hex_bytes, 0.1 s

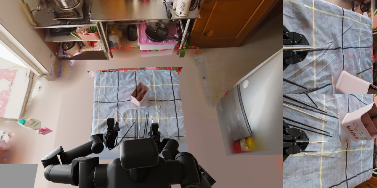R 82 1317 268, -5 77 64, 100 1 7, 3. L -219 1316 299, -1 77 63, 100 0 2, 15. Camera 1377, -1 92 39, 100 1 0

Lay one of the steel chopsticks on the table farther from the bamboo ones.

8248B381B800800800FFF7EF8447E87D07CE875D95
